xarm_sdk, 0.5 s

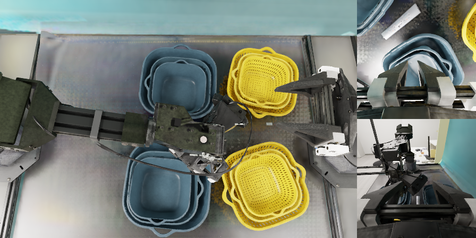R 25 -183 306, 7 100 -4, 100 -7 0, 61. L -33 -17 127, 7 17 -98, -63 -76 -17, 17. Camera -129 12 716, 29 -2 -96, 2 -100 3
right.set_servo_cartesian([25.4, -183.3, 305.7, -172.7, -87.9, 78.8])
right.set_gripper_position(850)
left.set_servo_cartesian([-32.7, -17.3, 126.5, -170.0, 3.1, -39.0])
left.set_gripper_position(243)

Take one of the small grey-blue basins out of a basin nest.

right.set_servo_cartesian([25.4, -183.2, 305.8, -174.7, -88.0, 80.8])
left.set_servo_cartesian([-83.0, -29.1, 128.0, -175.1, 4.7, -18.1])
left.set_gripper_position(230)
